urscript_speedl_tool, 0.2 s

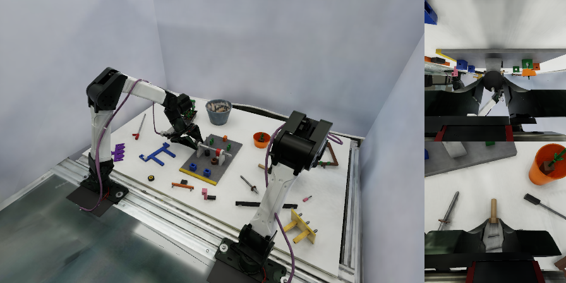R 240 666 633, -61 58 55, 67 0 74, 23. L -74 625 746, 45 86 -25, 48 1 88, 46. Camera 692, -1 63 77, 100 1 0

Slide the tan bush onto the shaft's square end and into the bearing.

speedl(in_tool([0.033, 0.011, -0.016, -0.04, 0.03, -0.10]), a=5) # right
rq_move(255) # right
speedl(in_tool([0.000, 0.000, 0.000, 0.00, 0.00, 0.00]), a=5) # left
rq_move(252) # left
